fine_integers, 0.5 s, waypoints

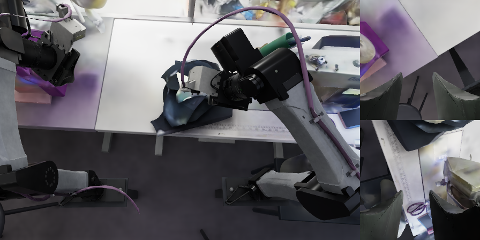R 236 -164 262, 32 12 -94, 94 -17 29, 36. L 298 299 285, 43 -20 -88, -63 -77 -13, 41. Camera -26 -10 818, 33 -1 -94, -1 -100 0
23633,-16402,26248,22680,19447,4920,3646,29824,29862,28462,28179,-10545,7591,4110

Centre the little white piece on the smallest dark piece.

22089,-16967,26240,22761,19363,4557,4194,29799,29782,28432,28178,-10593,7575,4216
